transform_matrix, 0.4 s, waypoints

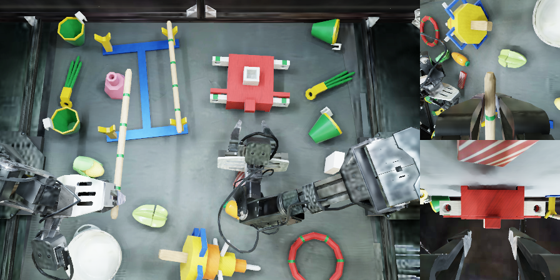R 108 -119 72, 96 -5 -26, 5 100 -1, 45. L -77 147 210, -3 -49 -87, 4 87 -49, 9. Camera -151 -21 908, 26 0 -97, 0 -100 0
right matrix: -0.264 0.054 0.963 0.108 0.008 0.999 -0.054 -0.119 -0.964 -0.007 -0.265 0.072; gripper: 0.045
left matrix: -0.998 0.044 -0.033 -0.077 0.054 0.872 -0.487 0.147 0.008 -0.488 -0.873 0.210; gripper: 0.009

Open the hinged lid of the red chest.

right matrix: -0.264 0.053 0.963 0.107 0.026 0.999 -0.048 -0.116 -0.964 0.012 -0.265 0.076; gripper: 0.046
left matrix: -0.999 0.046 -0.028 -0.077 0.054 0.877 -0.477 0.146 0.002 -0.478 -0.878 0.206; gripper: 0.000
